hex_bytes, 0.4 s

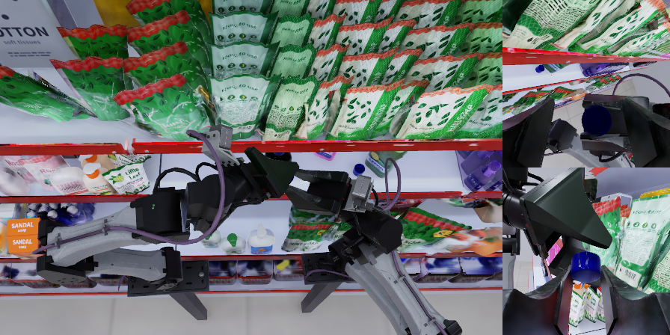R 68 772 333, -76 -62 20, 35 -13 93, 30. L 51 761 352, 62 16 77, 58 -76 -30, 74. Camera 1178, 0 91 42, 100 0 0

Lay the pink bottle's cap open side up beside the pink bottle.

800800800800800800FFF8067F58057F680F80F251
